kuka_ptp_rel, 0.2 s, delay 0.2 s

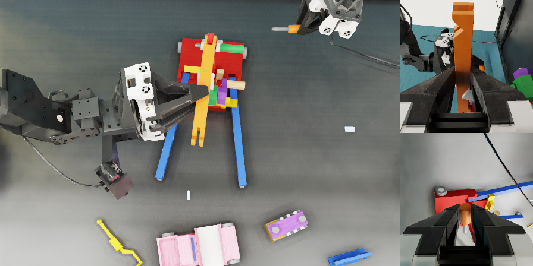R joints -42 4 18 23 71 123, 212 -155 136, -27 26 -93, -96 -8 26, 10. L joints 6 10 51 -6 -61 88, 72 4 185, 19 -98 -1, -11 -1 -99, 14. Camera -149 -10 780, 27 2 -96, 3 -100 -1

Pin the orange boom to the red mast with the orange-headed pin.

R: PTP_REL {A1 1.45, A2 0.95, A3 -2.27, A4 1.48, A5 1.53, A6 3.39}
R: GRIP(0.0)
L: GRIP(0.0)
